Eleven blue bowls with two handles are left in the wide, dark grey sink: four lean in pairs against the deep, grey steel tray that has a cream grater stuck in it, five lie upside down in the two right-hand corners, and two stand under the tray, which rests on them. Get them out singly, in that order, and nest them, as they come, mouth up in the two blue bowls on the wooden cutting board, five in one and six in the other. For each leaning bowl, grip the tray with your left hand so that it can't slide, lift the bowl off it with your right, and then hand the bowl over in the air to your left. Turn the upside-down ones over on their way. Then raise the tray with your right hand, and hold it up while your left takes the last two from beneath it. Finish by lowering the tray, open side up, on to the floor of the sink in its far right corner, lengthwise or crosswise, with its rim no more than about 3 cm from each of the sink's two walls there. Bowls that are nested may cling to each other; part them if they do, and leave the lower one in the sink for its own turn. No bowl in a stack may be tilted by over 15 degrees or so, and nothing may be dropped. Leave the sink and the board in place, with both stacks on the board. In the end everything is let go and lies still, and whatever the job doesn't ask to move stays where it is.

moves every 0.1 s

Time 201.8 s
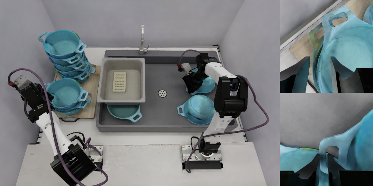C560 R575729386471595514569510572011 L381695355446557562564480574033

R500470516511500499490
R501470517512500499490
R502470517512500499490
R502472516511500499490
R501479512509500499490
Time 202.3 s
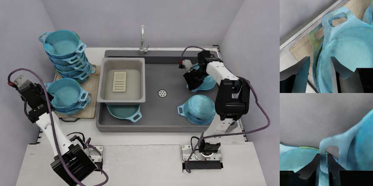C560 R575723389471593521569504573011 L381694355446556562564479574033

R501491507504500499490
R501502501
R501506500
R502506500
R502506500
R501506500
R501505500
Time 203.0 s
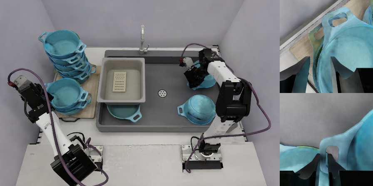C560 R576720390472593524569502573011 L381694355446556562564479574033

R500505500
R500505500
R500503500
hold
hold
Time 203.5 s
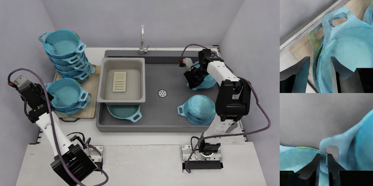C560 R576722390472593523569502572011 L381694355446556562564479574033

hold
hold
hold
R495495499501501502490 L505498502500501498514
R491491498502502504490 L509497503500502496514
R481479497504504508490 L520493506501504493511
